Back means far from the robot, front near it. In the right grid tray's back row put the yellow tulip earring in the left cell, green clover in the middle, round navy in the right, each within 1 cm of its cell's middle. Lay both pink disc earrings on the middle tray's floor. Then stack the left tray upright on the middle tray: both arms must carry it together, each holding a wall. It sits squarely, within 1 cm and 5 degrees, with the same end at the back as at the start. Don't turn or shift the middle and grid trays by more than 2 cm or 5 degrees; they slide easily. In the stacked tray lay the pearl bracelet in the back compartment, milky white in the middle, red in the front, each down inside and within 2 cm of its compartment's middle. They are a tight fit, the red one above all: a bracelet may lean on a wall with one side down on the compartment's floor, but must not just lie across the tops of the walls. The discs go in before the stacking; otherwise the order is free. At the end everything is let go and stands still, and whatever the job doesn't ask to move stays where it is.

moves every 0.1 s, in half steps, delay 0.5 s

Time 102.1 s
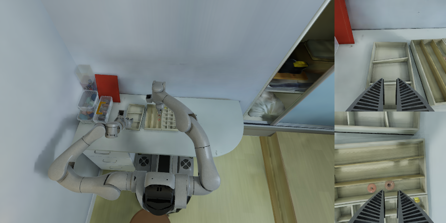C557 R489793438500600509515491599026e535705364 L434786416511576564599498486025e368720304

L505498522502502498500e501506512
L506494526e501504514
L506494528502500496500e501504516
L506492530e501502518
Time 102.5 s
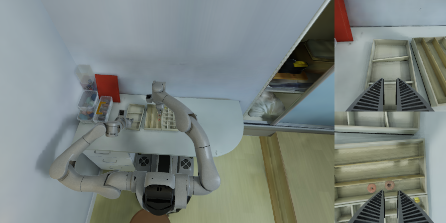C557 R489793438500600509515491599026e535705364 L434788418511577563599497486025e368721306

L506486534e501502520
L506486534504502498500e501500520
L506480538506502498500e503496520
L504486534504502498500e503494522
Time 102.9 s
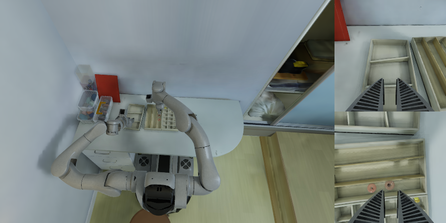C557 R489793438500600509515491599026e535705364 L435791420513578562599495486025e368722309

L504484534e504492524
L502482536502500498500e504490526
L502476536e504486526
L503466540506502500500e503484522
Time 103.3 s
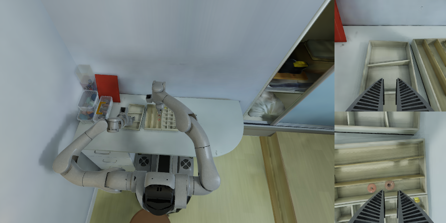C557 R489793438500600509515491599026e535705364 L436793425514578561599494485025e368723313

L500470536e503482522
L498468534504502500500e503480520
L496470532e503478518
L496466532e503478516
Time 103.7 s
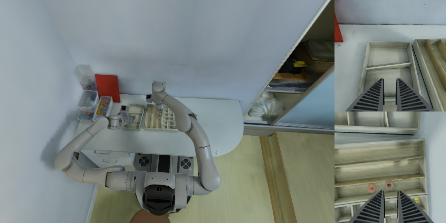C557 R489793438500600509515491599026e535705364 L437795429515579559599493485025e369722318

L494466528504500500500e503476514
L492470527e503476514
L490464527504500502500e503474510
L489466523e503476508
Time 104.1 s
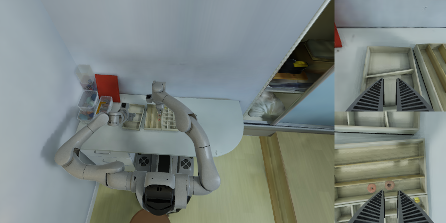C557 R489793438500600509515491599026e535705364 L436794434516580559598493484025e370719322

L489462523504498502500e502476506
L489470519e502476504
L489470517e502478502
L489468517e502480498
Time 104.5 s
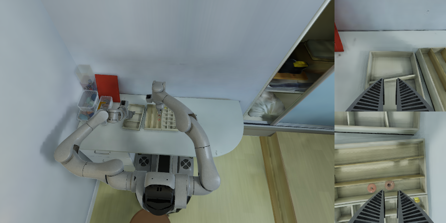C557 R489793438500600509515491599026e535705364 L435793437515580558598493484025e370715325

L487474513502498502500e502482500
L489476511e502482500
L493480508e502484498
L493478508e500486496
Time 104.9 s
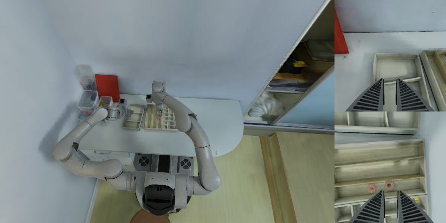C557 R489793438500600509515491599026e535705364 L432791439514581557599494485025e371711326

L492482506e500488496
L492484506e500490498
L494486506e500494500
L498490504e500496502
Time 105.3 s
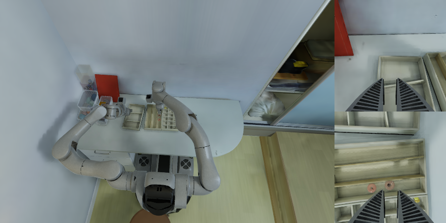C557 R489793438500600509515491599026e535705364 L429789440512581557599495486025e371708326

Le500498502
hold
hold
hold
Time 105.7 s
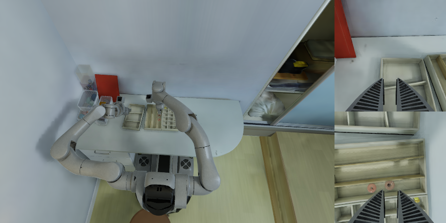C557 R489793438500600509515491599026e535705364 L428787441512580558599495485025e371706325

hold
hold
L504504504498500500500e505496512
L513514517494502500500e514484531
